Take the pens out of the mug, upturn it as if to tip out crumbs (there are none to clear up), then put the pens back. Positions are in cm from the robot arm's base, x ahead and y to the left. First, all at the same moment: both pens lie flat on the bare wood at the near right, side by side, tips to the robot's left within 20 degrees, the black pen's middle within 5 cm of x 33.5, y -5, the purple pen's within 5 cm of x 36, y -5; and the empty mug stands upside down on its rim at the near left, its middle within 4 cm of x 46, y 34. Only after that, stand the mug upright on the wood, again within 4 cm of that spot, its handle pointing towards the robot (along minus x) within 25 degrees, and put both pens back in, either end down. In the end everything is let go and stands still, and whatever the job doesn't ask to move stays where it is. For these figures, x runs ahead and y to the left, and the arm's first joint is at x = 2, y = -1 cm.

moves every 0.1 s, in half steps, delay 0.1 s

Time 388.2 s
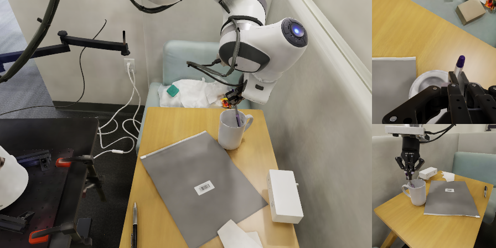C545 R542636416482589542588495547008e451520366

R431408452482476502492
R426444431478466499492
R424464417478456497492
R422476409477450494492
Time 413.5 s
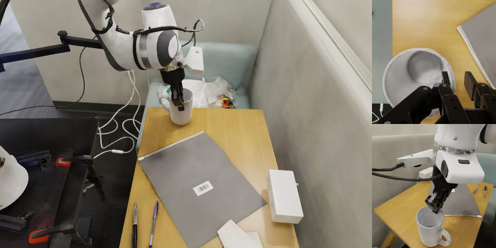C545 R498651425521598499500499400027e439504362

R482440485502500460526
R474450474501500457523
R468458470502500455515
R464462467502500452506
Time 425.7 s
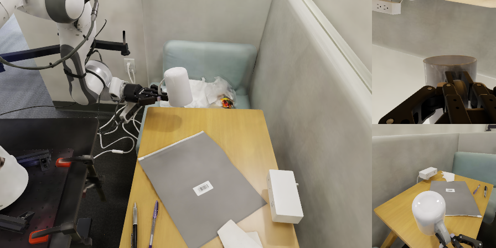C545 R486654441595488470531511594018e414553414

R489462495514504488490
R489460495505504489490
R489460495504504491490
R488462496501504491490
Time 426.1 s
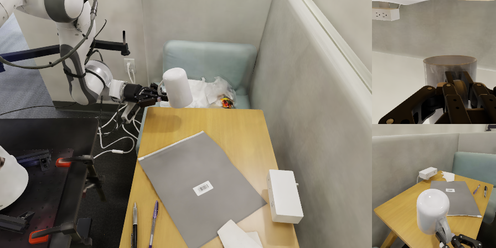C545 R486653440594488469531502595018e413553414

R491468496500502493490
R493476495
R497486493
R500496490
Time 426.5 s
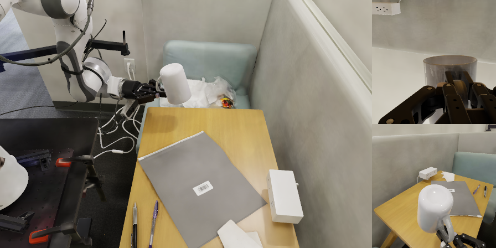C545 R484649441593485468533500595018e411551415

R501500491
R499502494
hold
hold
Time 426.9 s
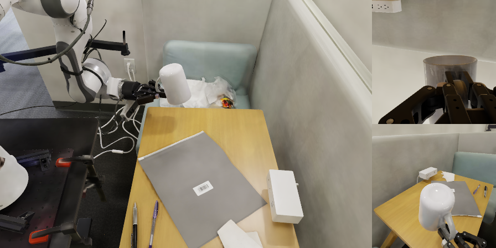C545 R484649440593484468533500595018e411551415

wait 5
R500516503503500507490
R500530503504500512490
R500550503507500522490
R503566502509500529490
R504578501511500532490
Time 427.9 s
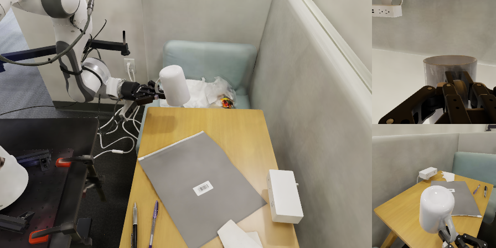C545 R483652440594489468533500595018e412551415

R507580500512500535490
R506580502512500535490
R507574505513498534490
R505554506510498524490
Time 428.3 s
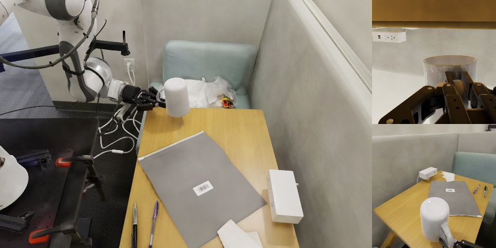C545 R483662439594505466534501594018e416550413

R504546508508496520490
R503542510506496516490
R503534510505496513490
R503532510503496510490
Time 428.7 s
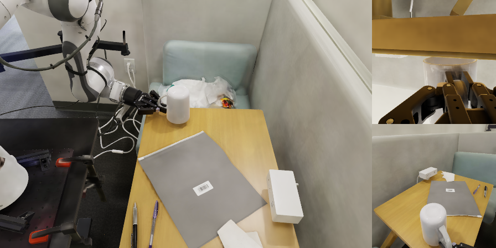C545 R483668439593514466535500594018e418550412

R503532510503496507490
R505532511501496506490
R505534511502496504490
R506532509502496504490
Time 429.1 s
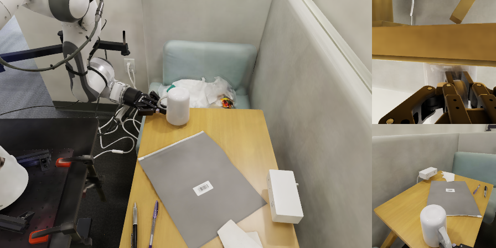C545 R483669439593516466534501594018e419550412

R506530512502496504490
R506528512502496504490
R508526513
R508524513
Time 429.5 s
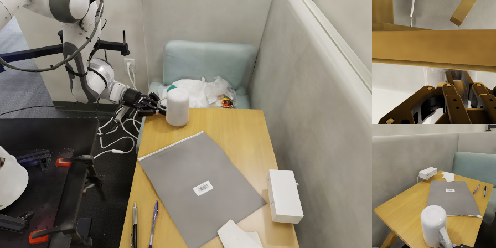C545 R483670439593516466534501594018e419551412

R508524513e519518494
R505522511503498502514e518518495
R500518507502500501508
R494508505500502500508
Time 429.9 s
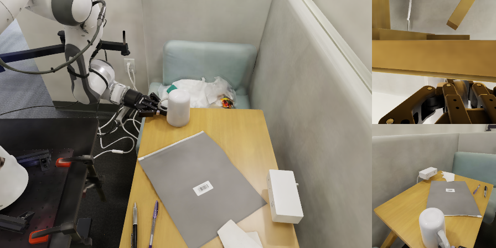C545 R484672440593517468532500595021e420552411

R484506506
R480504503499500502514
R480504501499500502515
R485504497497502500512
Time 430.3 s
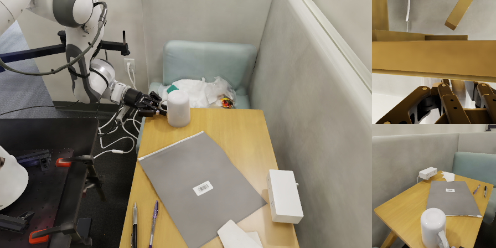C545 R483672441593518468532499595032e421552411

R488504496
R489504495
R489506495
R489506495
R489506495
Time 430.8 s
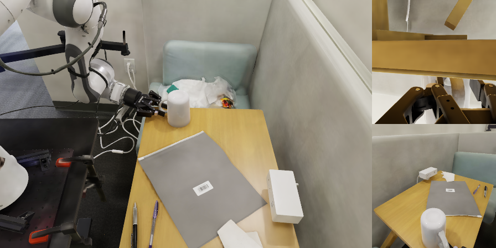C545 R482672442593518468532499595041e420552411

R493504495
R495502497
hold
hold
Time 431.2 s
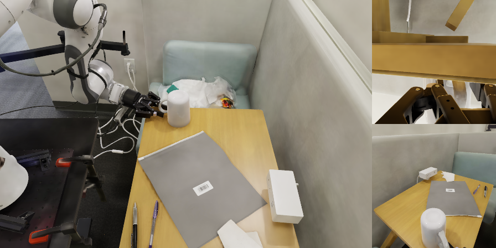C545 R482673441593517468532500595041e420553412

hold
hold
hold
hold
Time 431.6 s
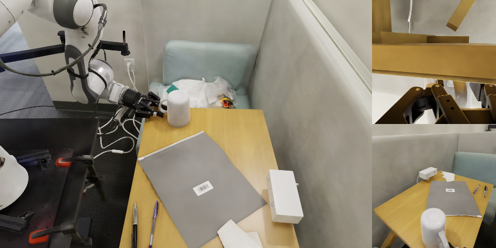C545 R481673441593518467533500594041e420553412

hold
R503496500
R508496499
R512494496
R518492495500502500500
R519492494
R523492492
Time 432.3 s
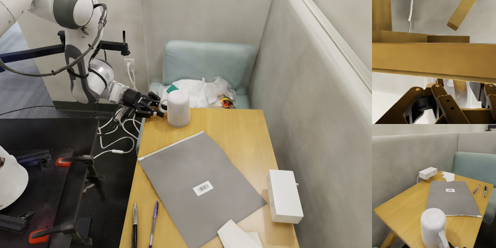C545 R482673441593517467534501594041e420553411

R524490490500504500500
R521492491
R521490491
R519492491
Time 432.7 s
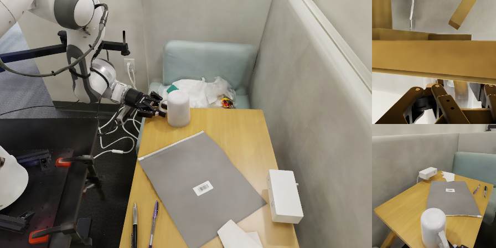C545 R484672440592517465535501594041e421553411

R516492492e517492490
R513492495e516490492
R511494495502502501460
R508494499502500501460
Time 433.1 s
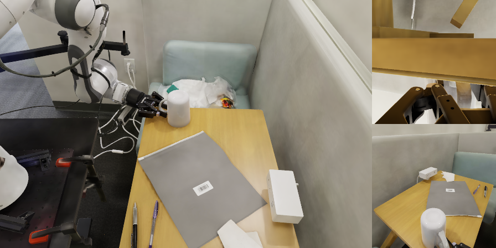C545 R485672439592516464536501593040e422553411

R507494500502500501462
R507496500502498501471
R507496500502498501480
R507496500502498501481
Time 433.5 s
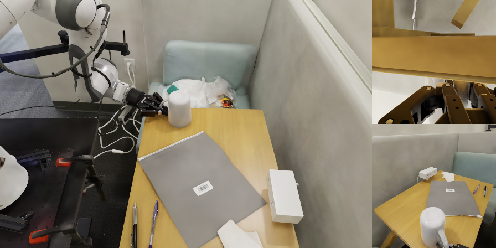C545 R485672439591517463537500593020e423553410

R506496502500496500481
R503496502
R500496503
R498496503
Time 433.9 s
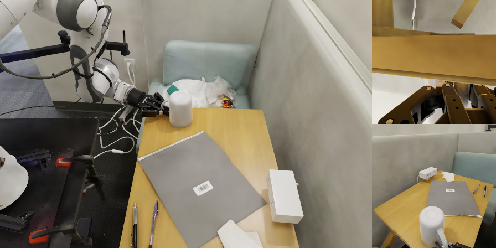C545 R486672439592517464537500593020e424553410

R498496503
R499496502
R499496502
R499496502
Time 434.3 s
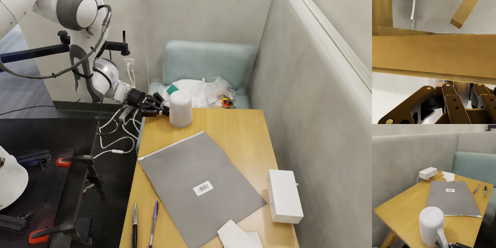C545 R486671439592517464536501593020e424553410

hold
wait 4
R500486500
R500474500499500494490
R499450502496500485490
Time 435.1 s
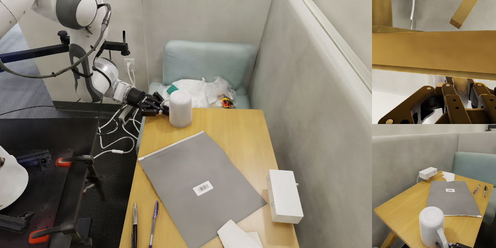C545 R486671439592518465536501593020e423552410

R497428500492498477490
R494404498487498464490
R488392496483496454490
R485400497483496454490
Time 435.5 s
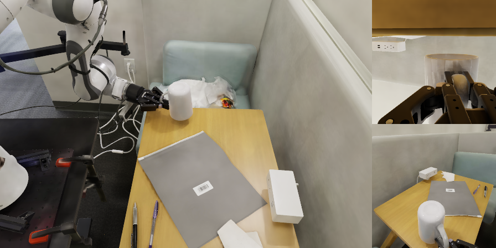C545 R486662440594507466534500594020e421550411

R485414497486498458490
R489444495449504486490
R494470491410512510490
R498488489379520530490
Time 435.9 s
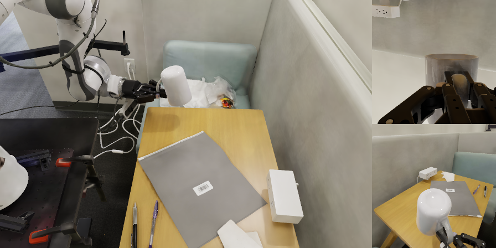C545 R484650441595489469532511594020e416549413

R499494487364524536490
R498496489357526539490
R495496489356526541490
R494498491355528542490
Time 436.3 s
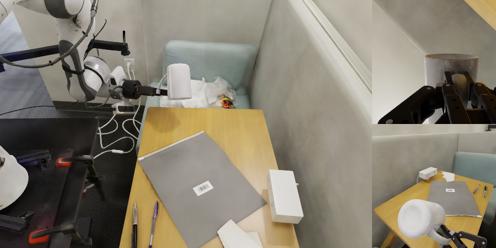C545 R485649441594487470530572563020e415549413

R492500490355528542490
R492500490354528544490
R494500488354530544490
R494502488354530544490e479512509
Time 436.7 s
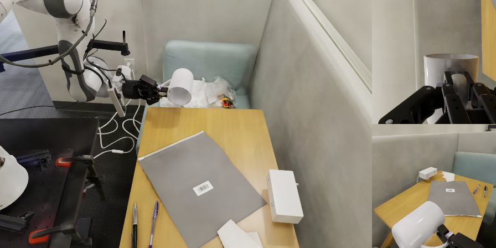C545 R485649441595486470512599494020e414549414

R494502488354530544490e476512510
R494504491356528545490
R495506494357528546490
R497508493357530546490
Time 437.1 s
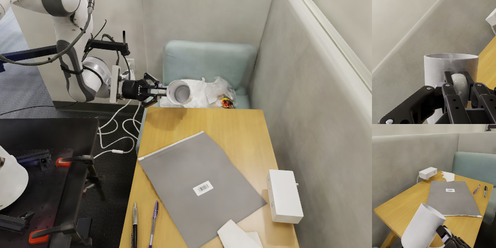C545 R484648441594485470488568428020e412549414

R499508492357530546490
R499508492399524532490
R499508492442516520490
R497510493474512509490
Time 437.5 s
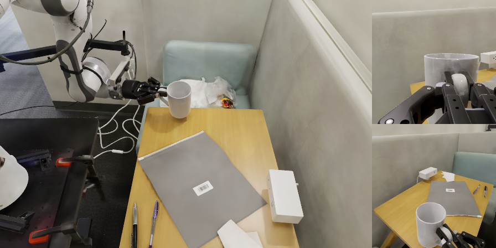C545 R485648441594484470472512405020e412549414

R497510493488508504490
R497508493493508503490
R497508493497508500490
R498508496498506499490
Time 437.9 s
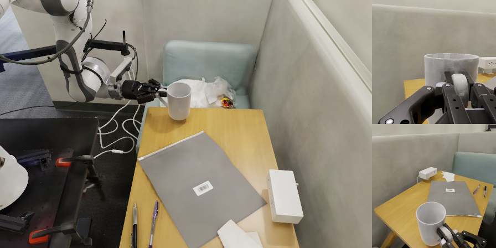C545 R484648440594485470469500405020e412549415

R499506502
R500508503
R500506503
R502504501
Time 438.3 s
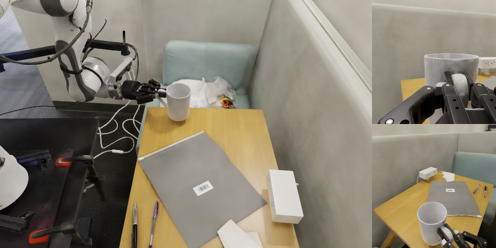C545 R484649440593485468467500405020e411550415

hold
hold
hold
R498496499
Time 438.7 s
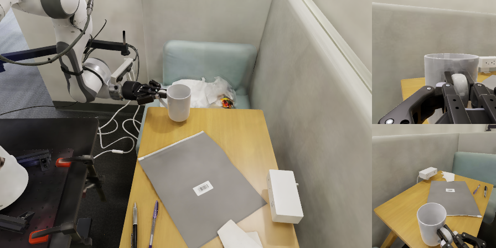C545 R484649440593484468467500406020e411551415

R498496499
R496500495500492500490
R496504492500482500490
R494510491500476500490
R496514492502470501490
R499518494503474502490
R501518498505480503490
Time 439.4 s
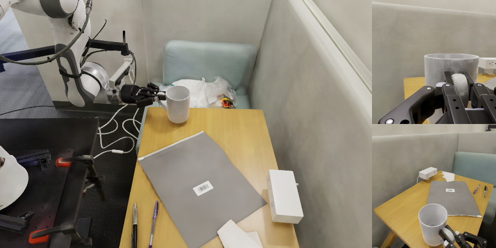C545 R483651439595483474473498404020e410551415

R503516502505484503490
R504516505505488503490
R504512505506488502490
R502510504506490502490
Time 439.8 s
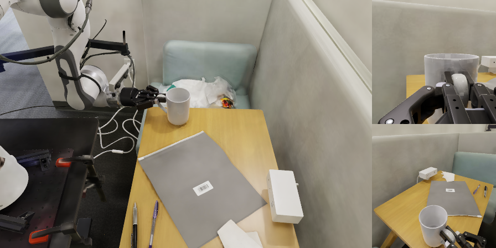C545 R483653438596484477476498403020e410551415

R504508505506490502490
R504508505504490501490
R503508507504490501490
R503508507504490501490
R498506503504492501514
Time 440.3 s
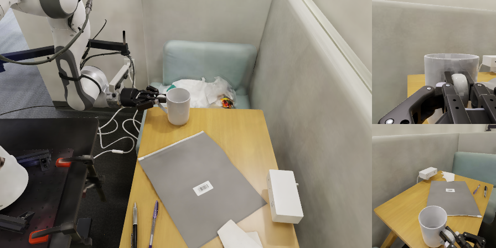C545 R484653438596484478477498403020e410552415

R494504501503494502507
R489504502503496502507
R484502501
R483502500500498503514
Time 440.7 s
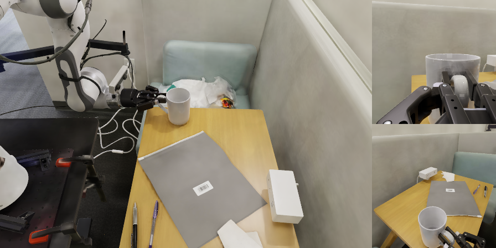C545 R483654439597483481480500402026e410552415

R484500498499500504514
R486500495499500504511
R490500493
R493500493
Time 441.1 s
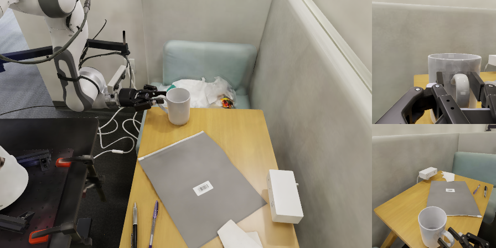C545 R482653440597483482482500402040e409552416

R493502493
R493502493
R493502493
R495504494
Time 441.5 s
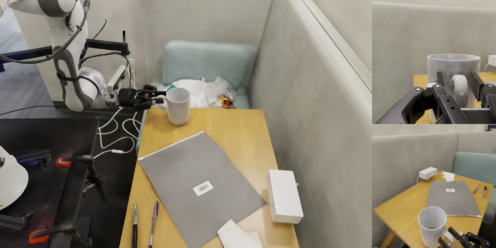C545 R482653440597484482482499402040e409551416

R496504495
R500504497
R502504497
R503504495
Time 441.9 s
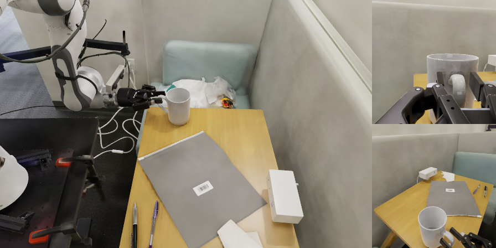C545 R481653440597484482482499402040e409550416

R503504495
R502504497
hold
hold
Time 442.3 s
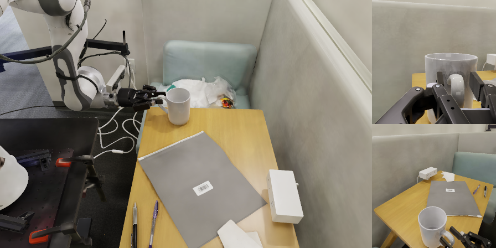C545 R481653439597485481481499402040e409550415

hold
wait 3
R501486498501498496512
R502468497500498490512
R504442491499492487510
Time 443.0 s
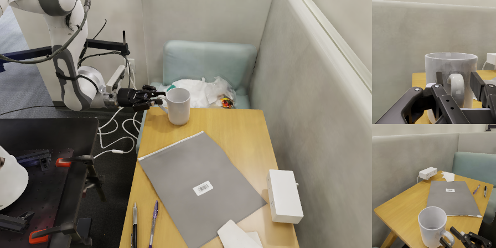C545 R481653439597485481481499402042e409550415

R506418485498486482500
R507416469500488490500
R508420457501492498500
R509438443505502513500
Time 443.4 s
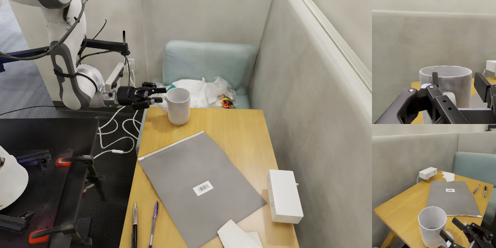C545 R482648436597482482482501402052e409546415

R512458428509514526500
R514474414513524536500
R514480404514532542500
R512482403514534542500
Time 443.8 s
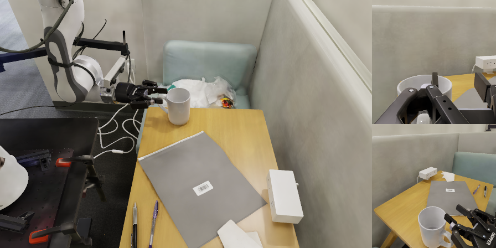C545 R484642426597494475475503403052e413532409

R509482404513534544500
R507484407510532544500
R506486409510532544500
R501486408510534541476
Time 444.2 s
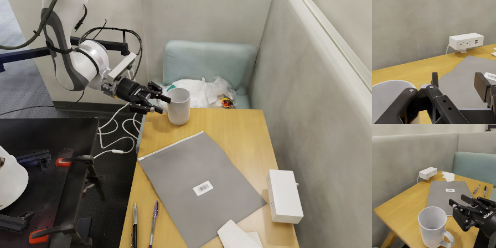C545 R486641412590517459457505410052e419518398

R500486407511536540476
R493488409512536535479
R490492410513536531488
R487500410514538529500
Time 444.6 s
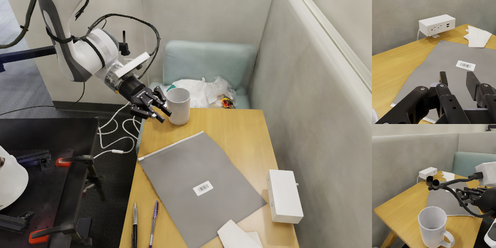C545 R487641398575536444440503420030e424508387

R486506409515540528500
R487518410517540524500
R489526411518540523500
R493522437512526518500
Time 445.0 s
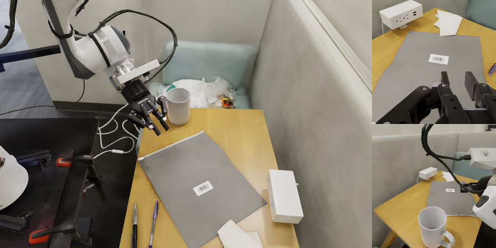C545 R485643384557550434423503436028e426503379

R493528437513526516500
R493534434516528516500
R495528445512524514500
R496530436515528513500
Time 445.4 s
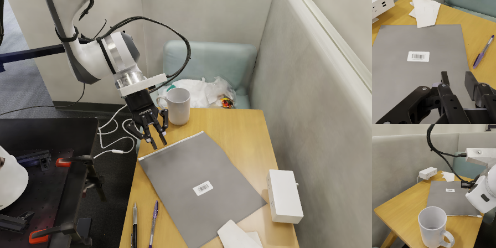C545 R483648374542559431414502449028e430502373

R495534431518530513500
R496528443515526510500
R496530436517528510500
R494536432519532508500
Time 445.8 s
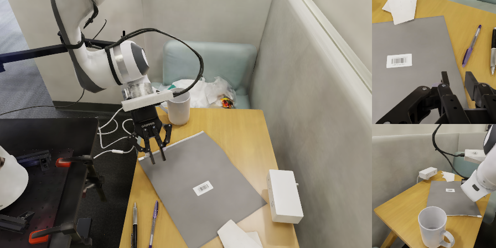C545 R482654365529567432407501462028e433502368

R496528443516526509500
R496532436517528507500
R494536435518530505500
R496532443517526504500
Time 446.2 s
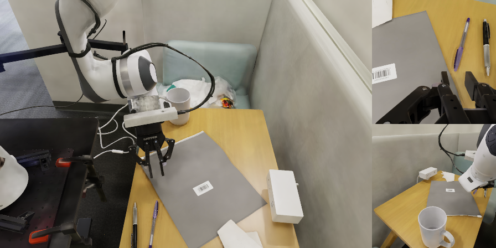C545 R481659356516574435403501477028e437502363

R496532443515524503500
R496532451515522503500
R495532455512522504500
R496530460510518502500
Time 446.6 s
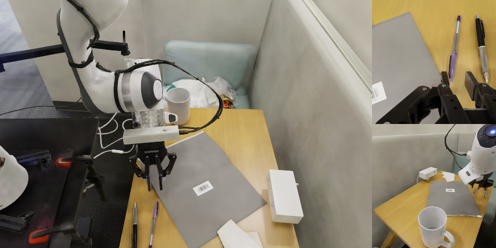C545 R480663348507580441401501490028e439502358

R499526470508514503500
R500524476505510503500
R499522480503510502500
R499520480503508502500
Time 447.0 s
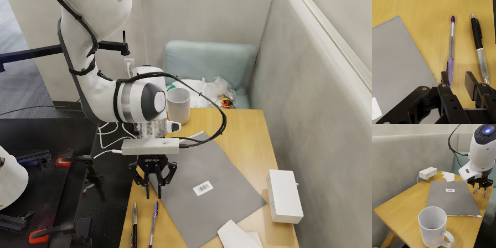C545 R480665343502583444400501497028e441503354

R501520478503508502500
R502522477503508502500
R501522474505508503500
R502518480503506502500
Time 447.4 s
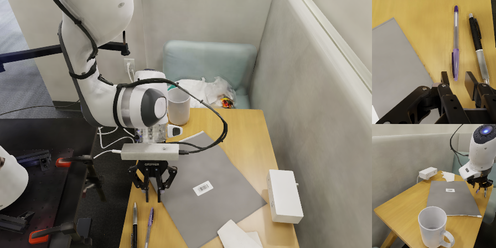C545 R479667342500584446400501501028e442504353

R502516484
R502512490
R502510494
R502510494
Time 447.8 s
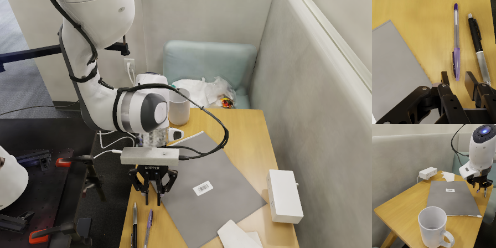C545 R479668340499585448400501504028e443504352

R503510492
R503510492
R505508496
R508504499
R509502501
